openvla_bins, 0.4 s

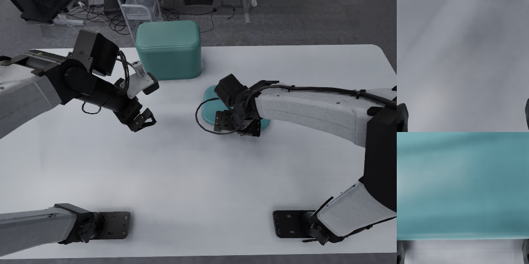R 127 -11 612, 3 24 97, 99 14 -7, 98. L -163 -64 503, 33 14 93, 64 70 -33, 97. Camera 574, 0 -39 -92

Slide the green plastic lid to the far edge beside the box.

135 83 148 129 125 128 255 128 128 127 128 129 129 255
